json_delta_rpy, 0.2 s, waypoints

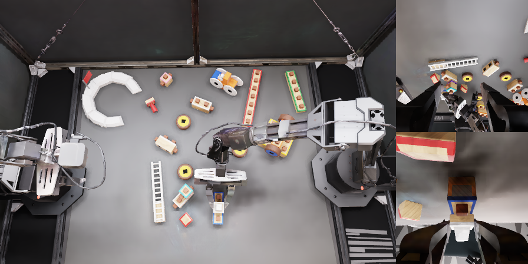R -91 -57 51, -71 4 -70, -6 -100 1, 30. L -2 288 230, -1 -40 -91, 100 -1 -1, 51. Camera -146 0 925, 31 0 -95, -3 -100 -1

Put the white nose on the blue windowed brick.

{"right": {"position": {"x": -1.9, "y": 0.2, "z": 0.4}, "rotation": {"roll": 1.0, "pitch": -0.9, "yaw": 0.9}, "grip": 0.00}, "left": {"position": {"x": 0.0, "y": 0.0, "z": -0.1}, "rotation": {"roll": 0.1, "pitch": 0.0, "yaw": 0.0}}}
